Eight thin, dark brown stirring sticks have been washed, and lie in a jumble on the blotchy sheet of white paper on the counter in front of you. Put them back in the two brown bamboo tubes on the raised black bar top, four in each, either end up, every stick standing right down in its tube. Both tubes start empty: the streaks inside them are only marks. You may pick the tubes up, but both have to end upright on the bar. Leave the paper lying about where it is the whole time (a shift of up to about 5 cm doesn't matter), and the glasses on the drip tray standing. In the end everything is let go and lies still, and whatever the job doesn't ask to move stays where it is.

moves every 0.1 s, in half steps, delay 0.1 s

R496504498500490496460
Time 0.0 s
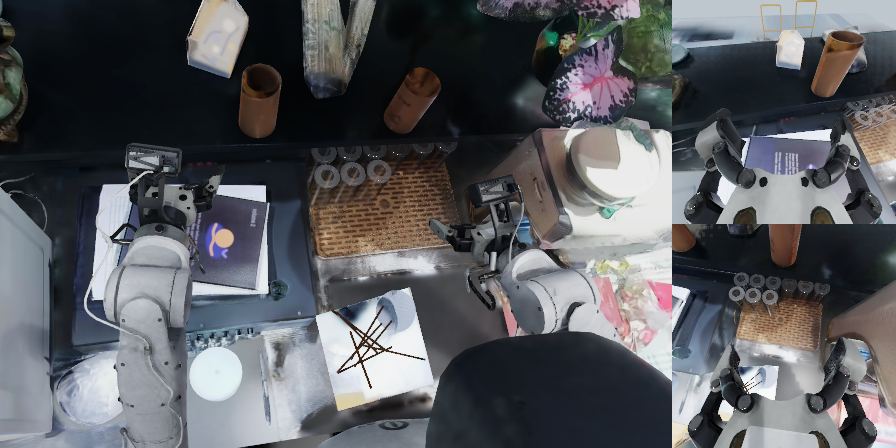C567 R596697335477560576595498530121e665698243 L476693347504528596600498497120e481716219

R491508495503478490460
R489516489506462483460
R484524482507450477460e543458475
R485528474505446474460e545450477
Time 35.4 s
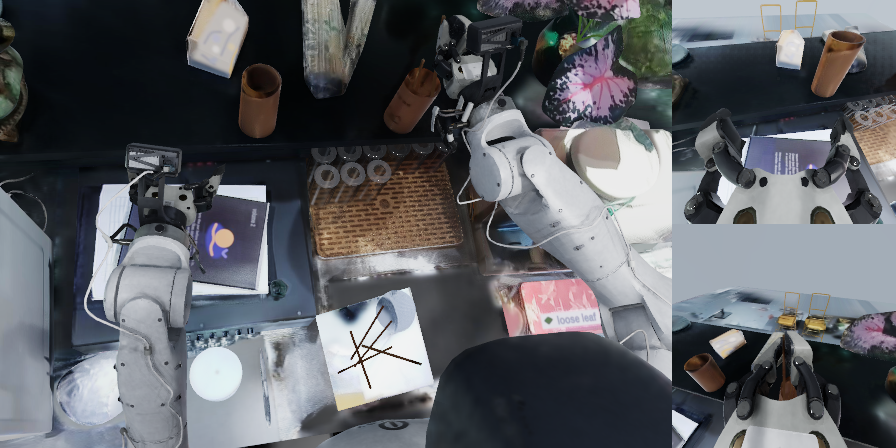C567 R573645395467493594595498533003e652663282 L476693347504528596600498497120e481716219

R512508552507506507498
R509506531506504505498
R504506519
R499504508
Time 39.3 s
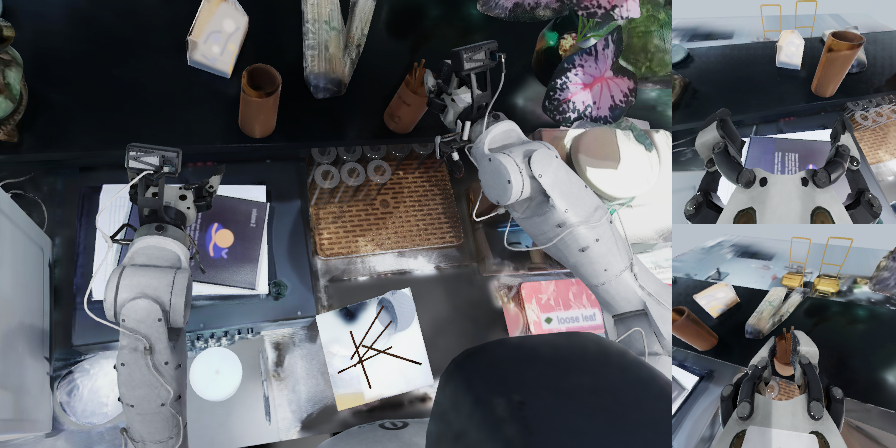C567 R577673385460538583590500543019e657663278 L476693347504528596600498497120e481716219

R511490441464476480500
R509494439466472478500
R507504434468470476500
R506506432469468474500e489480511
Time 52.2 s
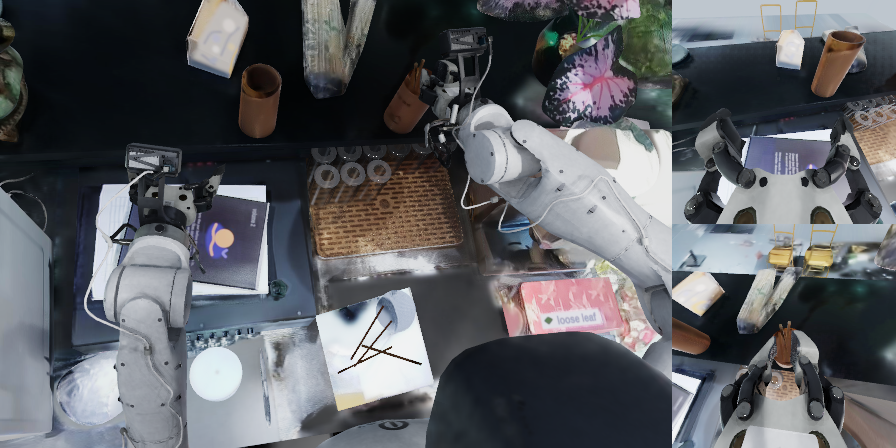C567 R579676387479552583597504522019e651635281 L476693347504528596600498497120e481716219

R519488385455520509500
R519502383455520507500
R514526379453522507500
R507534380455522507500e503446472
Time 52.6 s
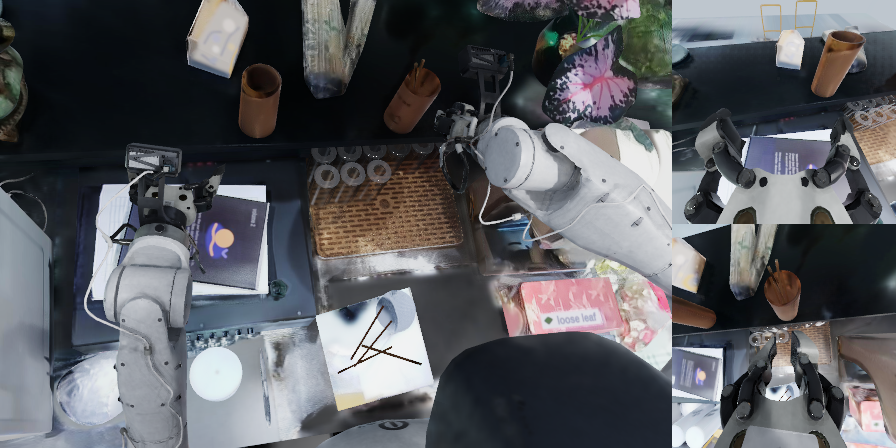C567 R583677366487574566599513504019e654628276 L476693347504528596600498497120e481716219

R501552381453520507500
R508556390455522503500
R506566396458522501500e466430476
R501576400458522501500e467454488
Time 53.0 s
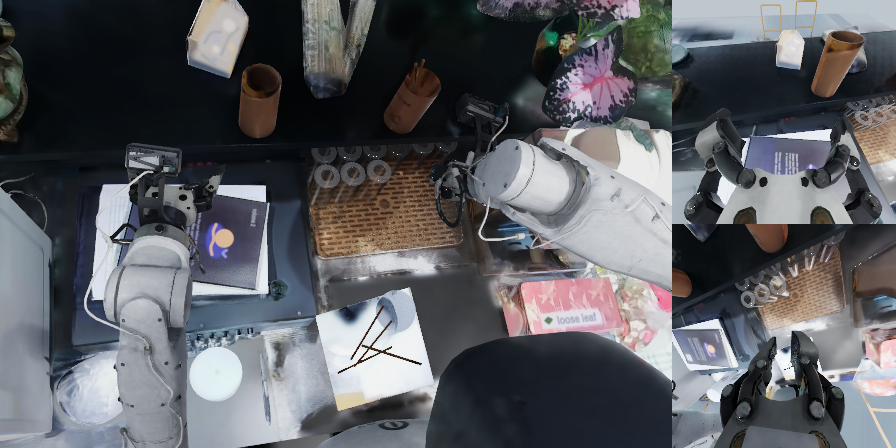C567 R582690339491594534597517480019e651616271 L476693347504528596600498497120e481716219

R497588405460520501500
R494594409459518503500
R490606410459518503500e479518528
R489612418461518504500e472524533
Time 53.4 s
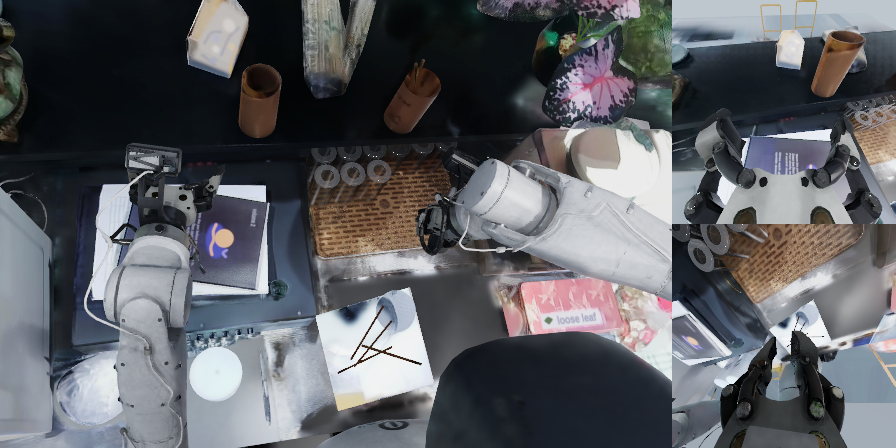C567 R580708320491599507592511463019e647615274 L476693347504528596600498497120e481716219

R492618425464516502500
R496620431464516502500
R498610443470514503500
R501598456475512503500e466536532
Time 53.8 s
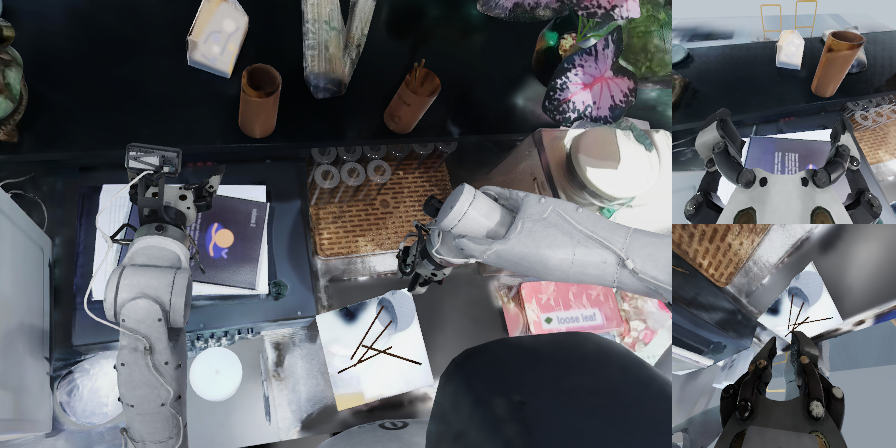C567 R579731307488598485587503451019e641621281 L476693347504528596600498497120e481716219

R502574468484508502500e461518524
R508554479488504499500
R505534489492504499500
R503522492
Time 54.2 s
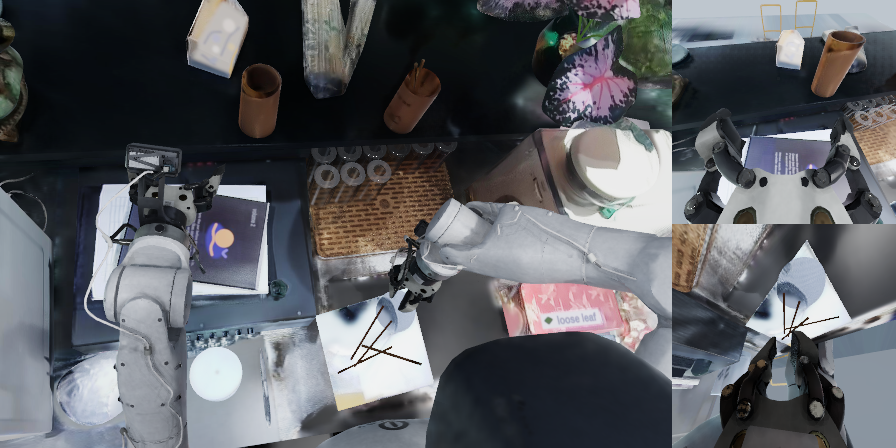C567 R579741303486596477585500448019e637625285 L476693347504528596600498497120e481716219

R498510496e479490504
R498504498e480488502
hold
hold
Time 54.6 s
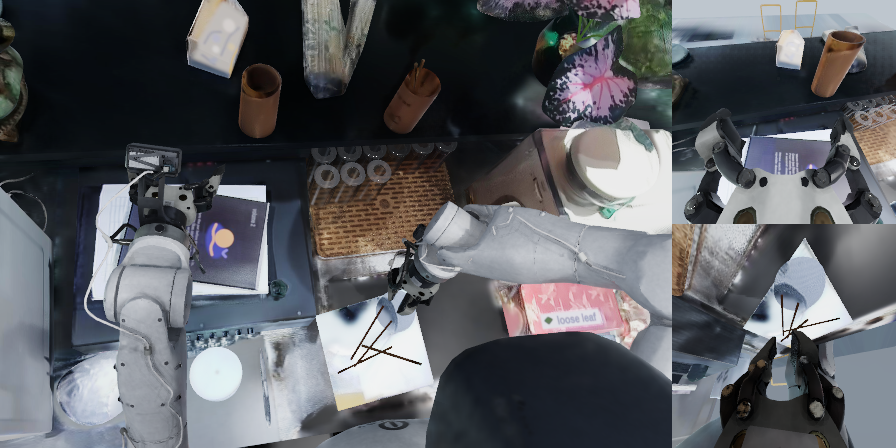C567 R579743302486596476585499447019e634626286 L476693347504528596600498497120e481716219

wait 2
R496530502
R494560501
R496560496
R498560496
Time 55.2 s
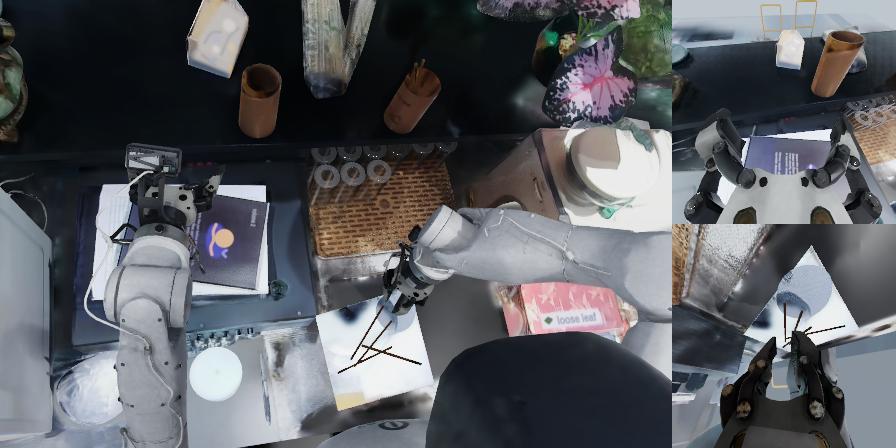C567 R578751302486596476585499447019e632631288 L476693347504528596600498497120e481716219

R498568500498500500500
R500560496
R501544494
R500534498
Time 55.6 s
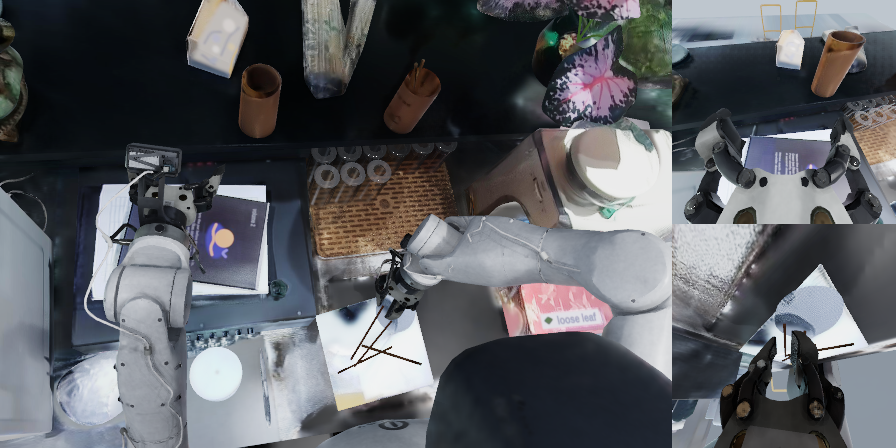C567 R578762303486596476584499446019e629638291 L476693347504528596600498497120e481716219

R502524498
R502516498
R500508498500500500480
R500504498500500500480
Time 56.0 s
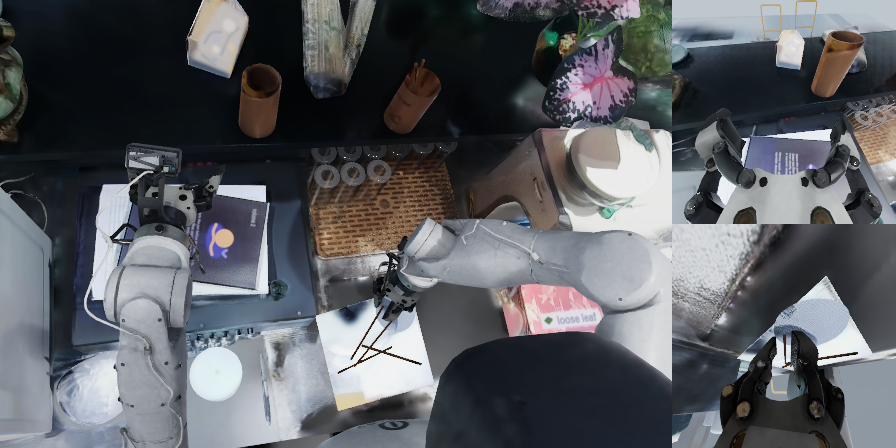C567 R578765303486596476584499446010e628641291 L476693347504528596600498497120e481716219

R500504498500500500490
hold
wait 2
R500490498
R500478498
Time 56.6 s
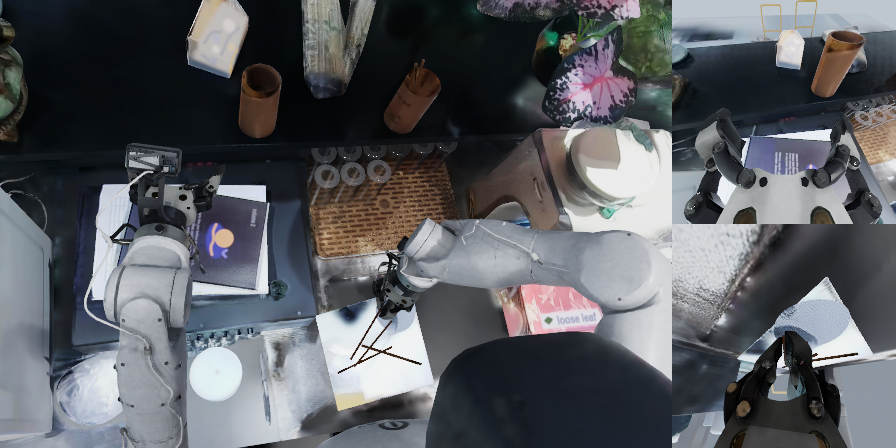C567 R578765302486596476585499447003e629639291 L476693347504528596600498497120e481716219

R500448500
R500424502
R497402506
R495388506
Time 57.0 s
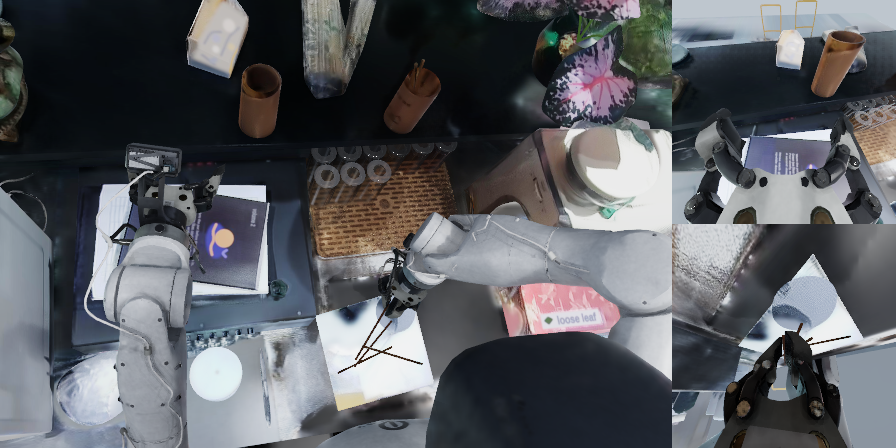C567 R579752302487596475584498446003e631632289 L476693347504528596600498497120e481716219

R495428506
R495472506e495476491
Re490492499
hold
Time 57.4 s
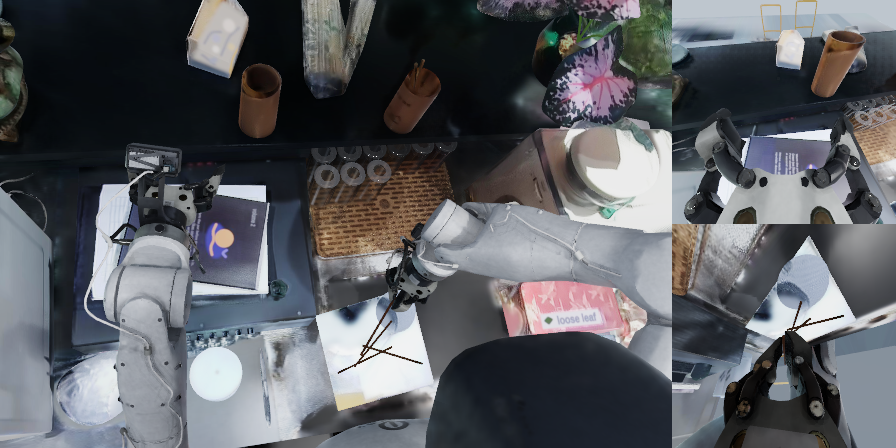C567 R578743303486596476584499446003e633625286 L476693347504528596600498497120e481716219

hold
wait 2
R493476507508494501498
R486452517516486502498
R470414537530478503498
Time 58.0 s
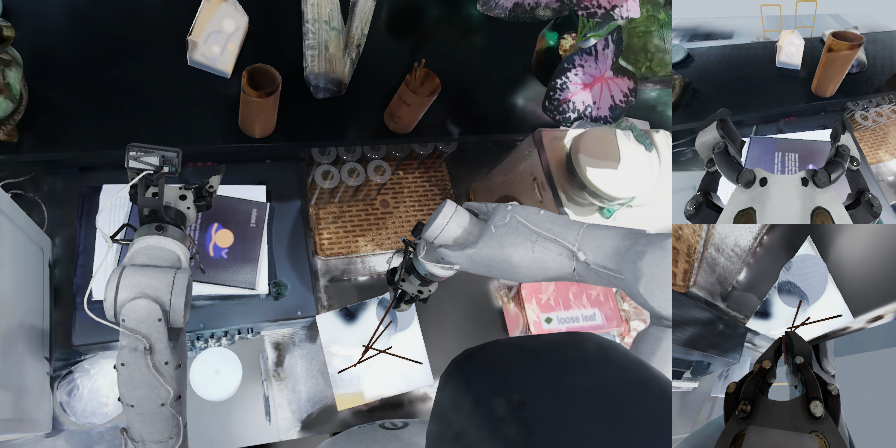C567 R578740303486597478586501449003e632622284 L476693347504528596600498497120e481716219

R461390546538474502498e489418454
R452378553540472502498e483418450
R453382557538472502498
R449386559536474504498
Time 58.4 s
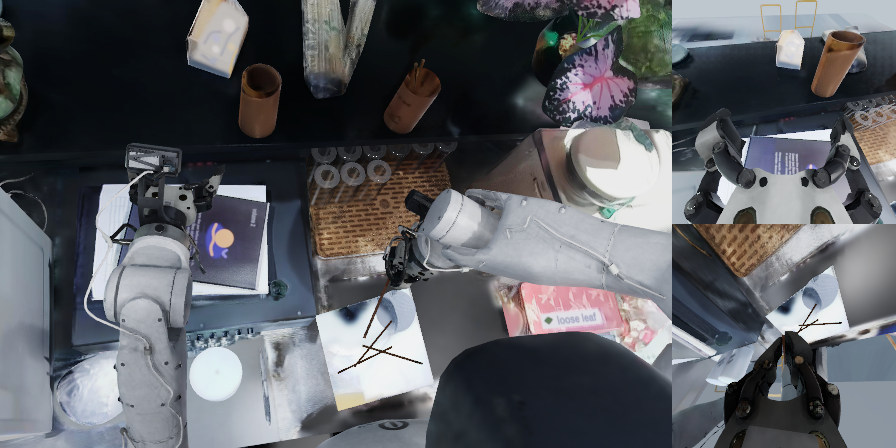C567 R569717313486599503594514469003e631607276 L476693347504528596600498497120e481716219

R447388558534476504498
R445388562534476502498
R444390566534478502498e470462466
R440394568534478504498e467468472
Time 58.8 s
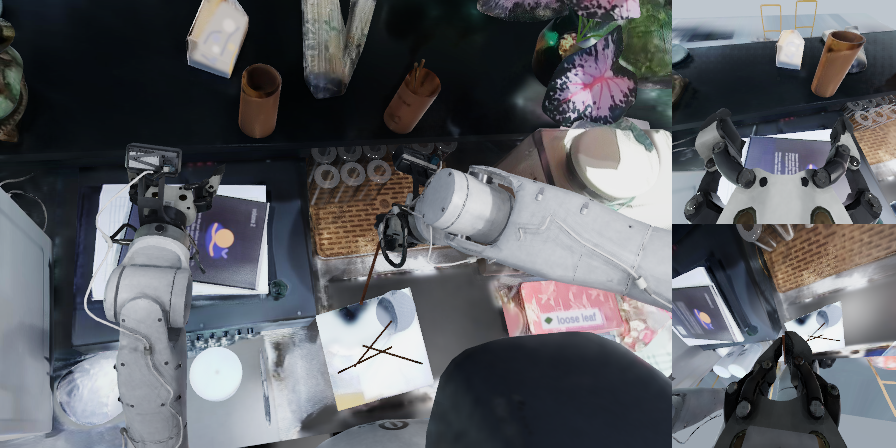C567 R558695325482596522597520490003e627599269 L476693347504528596600498497120e481716219

R440396570534478502498
R436400571532476502498
R433402573532476504498
R431408577534478504498
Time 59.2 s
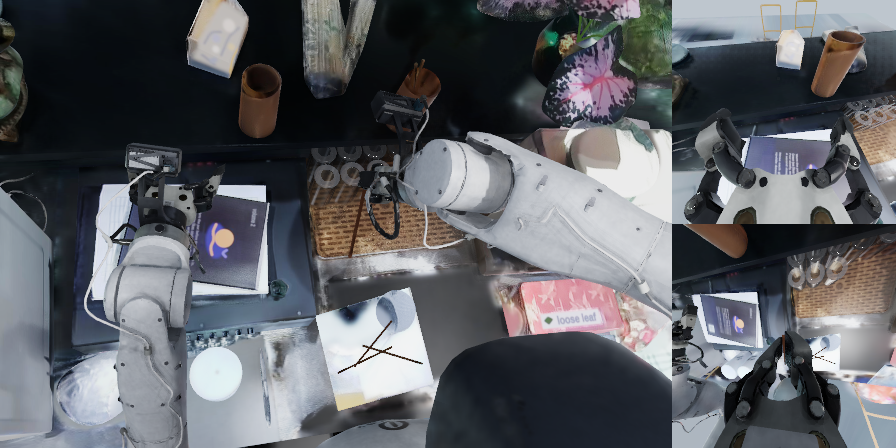C567 R546675339475588540597522512003e620596266 L476693347504528596600498497120e481716219

R429412579534478502498
R427422578532476502498e465520526
R427426580532476504498e464528532
R420436584532476506498
